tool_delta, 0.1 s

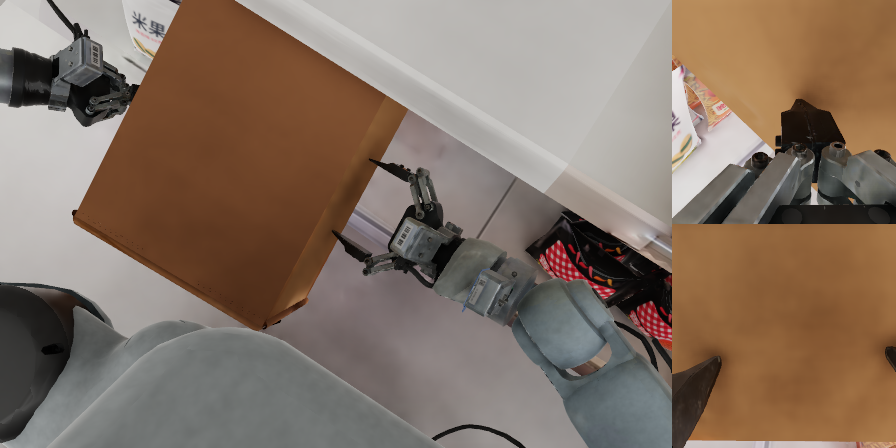R 19 797 217, -77 29 57, 46 -38 80, 101. L -219 799 345, 85 52 6, 14 -12 -98, 0. Camera 1080, 0 98 22, 100 0 0

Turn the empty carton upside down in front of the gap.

R491490488496503484500 L510524536492503505500
